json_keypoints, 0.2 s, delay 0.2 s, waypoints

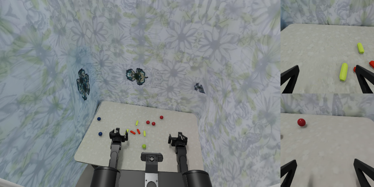R 434 -241 67, 92 -1 -40, -2 -100 0, 99. L 450 226 87, 94 -2 -34, -2 -100 -1, 99. Camera -121 46 1162, 68 2 -73, 3 -100 1
{"right": {"points": [323.5, -239.6, 114.9, 434.6, -181.7, 67.3, 432.5, -301.0, 66.7]}, "left": {"points": [336.6, 228.1, 127.4, 448.3, 166.6, 86.1, 450.8, 285.8, 87.3]}}

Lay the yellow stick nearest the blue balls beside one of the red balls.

{"right": {"points": [324.2, -237.9, 114.8, 434.8, -207.4, 67.1, 433.7, -271.9, 66.9]}, "left": {"points": [342.3, 218.0, 142.4, 445.1, 175.3, 87.3, 451.7, 239.0, 87.5]}}
